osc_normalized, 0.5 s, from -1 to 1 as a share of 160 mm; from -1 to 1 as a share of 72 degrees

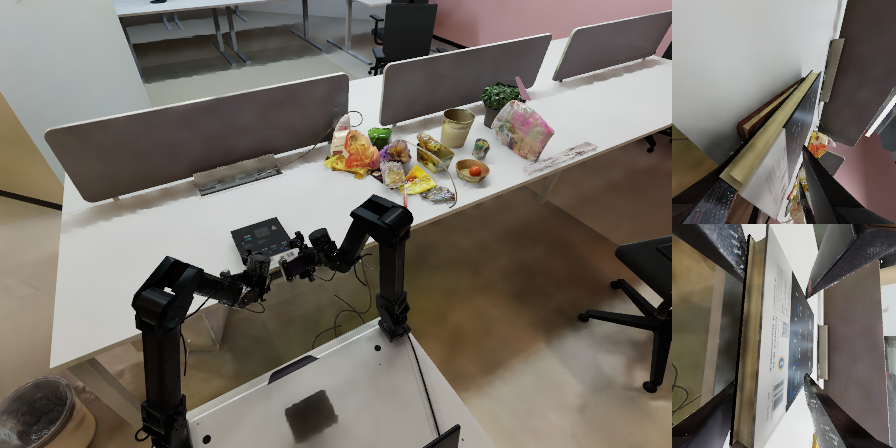R 364 -131 53, 76 47 -46, 51 0 86, 59. L 369 -23 54, 84 -23 -49, 50 -6 87, 60. Camera -381 94 906, 65 -35 -68, -47 -88 0

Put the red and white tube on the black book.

[-0.313, -0.040, -0.038, -0.011, 0.018, -0.025, -0.36, -0.313, 0.047, -0.040, 0.002, 0.005, -0.001, -0.36]
